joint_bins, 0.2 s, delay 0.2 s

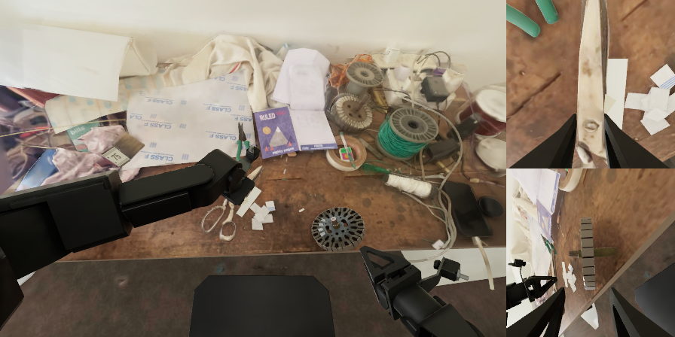R joints 47 15 0 -126 -81 -20 17, 287 -205 105, 76 29 -58, -46 -39 -79, 45. L joints 35 -27 -78 96 47 31 -71, 460 79 40, 11 -9 -99, -59 -81 1, 27. Torso joints 11. Base. Camera 218 27 600, 49 1 -87, 1 -100 -1

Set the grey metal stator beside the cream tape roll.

125 128 129 130 129 128 128 119 134 126 123 132 131 133 128 56 128 128 128 128
